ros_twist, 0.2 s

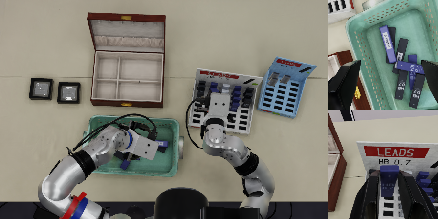R 392 -96 186, 92 -4 -38, -5 -100 -4, 19. L 258 101 140, 13 -42 -90, -90 33 -28, 69. Camera 1 35 1367, 28 1 -96, 3 -100 0

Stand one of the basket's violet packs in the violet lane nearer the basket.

right_twist: {linear: {x: 0.030, y: 0.002, z: -0.004}, angular: {x: -0.10, y: 0.00, z: -0.21}}
right_gripper: {position: 0.006}
left_twist: {linear: {x: 0.016, y: 0.060, z: -0.021}, angular: {x: 0.13, y: 0.69, z: 0.53}}
left_gripper: {position: 0.070}
